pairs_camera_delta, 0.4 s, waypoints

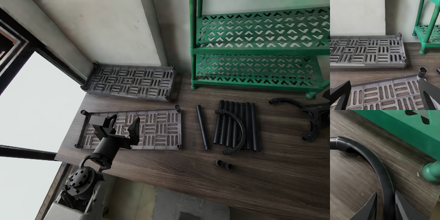R 577 -5 546, -12 -29 95, 90 -43 -1, 24. L -135 31 461, 26 -70 66, 96 12 -25, 89. Camera 623, -20 -41 -89

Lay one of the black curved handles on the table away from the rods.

R: position x=+3 y=+4 z=+4 rotation rx=-0.4 ry=+0.0 rz=-0.4 grip=+19
